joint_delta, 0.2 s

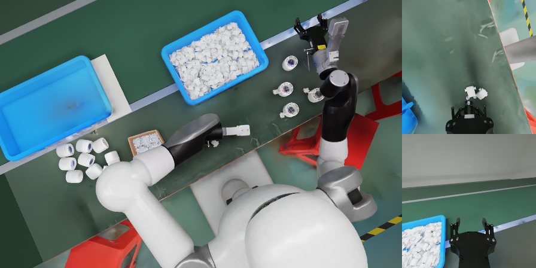R joints 1 22 24 -117 26 49 -7, 512 -461 253, 93 -27 -26, -28 -96 0, 69. L joints -93 12 123 -97 -46 50 -34, 322 24 8, 1 0 -100, -94 35 0, 7. Camera 288 68 1132, 4 -2 -100, -45 -90 0

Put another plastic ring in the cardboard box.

L493507499491499501499494
